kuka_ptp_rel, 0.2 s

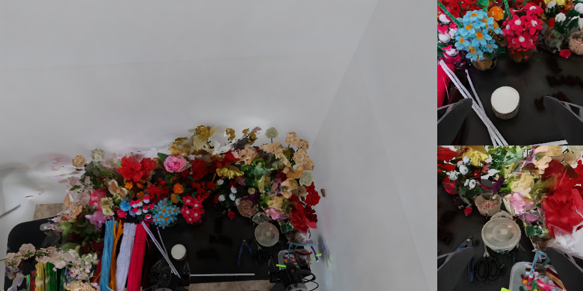R joints -138 -77 88 -109 6 4 -1, 255 -213 173, 81 9 -58, 14 -99 3, 82. L joints 134 -78 -85 -104 -6 6 1, 263 192 146, 78 -13 -61, -15 -99 2, 82. Camera 28 1 1495, 47 0 -88, -5 -100 -2

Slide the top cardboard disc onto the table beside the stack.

L: PTP_REL {A1 -7.10, A2 0.61, A3 0.96, A4 4.39, A5 -0.06, A6 7.85, A7 -1.42}
L: GRIP(72.6)
